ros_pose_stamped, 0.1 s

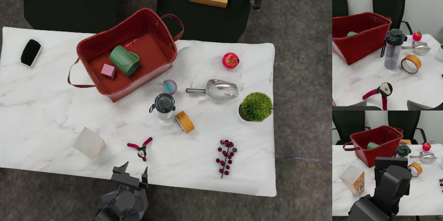R 146 -125 197, 79 -48 -38, -49 -87 8, 73. Camera 109 -229 1534, 16 -4 -99, -25 -97 0
pose: {position: {x: 0.1459, y: -0.1246, z: 0.1972}, orientation: {x: 0.810, y: -0.190, z: 0.527, w: 0.172}}
gripper: {position: 0.0735}

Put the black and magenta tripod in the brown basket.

pose: {position: {x: 0.1418, y: -0.1216, z: 0.1746}, orientation: {x: 0.821, y: -0.198, z: 0.513, w: 0.153}}
